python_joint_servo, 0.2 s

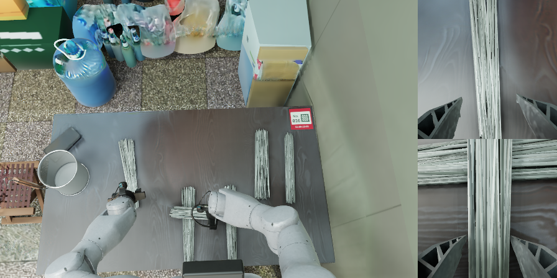R joints -52 -85 -16 -39 30 25 20, 293 -9 31, 2 17 -99, 99 -11 0, 48. L joints 75 -50 -30 -61 -78 9 22, 385 316 81, 49 8 -87, 16 -99 0, 60. Camera 65 9 1571, 34 -1 -94, -4 -100 0
right.servo_j([-0.916, -1.479, -0.283, -0.678, 0.529, 0.437, 0.347])
right.gripper.move(0.048)
left.servo_j([1.315, -0.869, -0.526, -1.072, -1.353, 0.156, 0.379])
left.gripper.move(0.060)

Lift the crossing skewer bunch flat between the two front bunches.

right.servo_j([-0.901, -1.448, -0.279, -0.745, 0.533, 0.470, 0.336])
right.gripper.move(0.004)
left.gripper.move(0.061)
